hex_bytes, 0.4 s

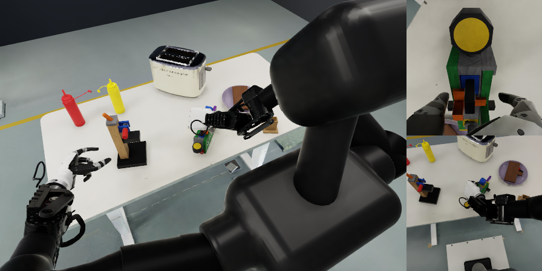R -3 728 661, 9 94 33, -95 -1 30, 62, tips -21 104 188, -19 181 201, -34 117 152, -55 123 145, -76 129 139. L -306 607 452, 72 13 68, -69 23 68, 71, tips 19 114 170, 20 214 181, 30 145 130, 52 150 125, 74 154 119. Camera 811, 0 75 66, 100 0 0

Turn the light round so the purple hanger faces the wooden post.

7FE7FA83980080080046780080080080080080080080080080080080080080080080080080080080080034C800800800800800800800800800800800800800800800
